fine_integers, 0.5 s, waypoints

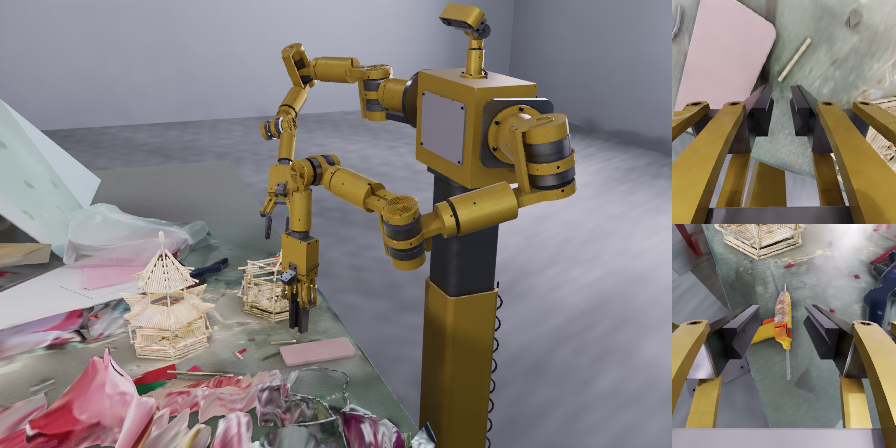R 405 -296 89, 30 60 -74, 90 -44 0, 47. L 486 176 43, 3 -1 -100, 44 -90 2, 18. Camera 937 1679 869, -32 -88 -34, -94 34 0
40488,-29583,8930,-22232,-13960,-8582,4663,48630,17591,4313,30486,7039,491,1794

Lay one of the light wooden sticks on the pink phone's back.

40486,-29583,8931,-22233,-13961,-8580,4750,46807,13495,2234,29338,11281,11,1709
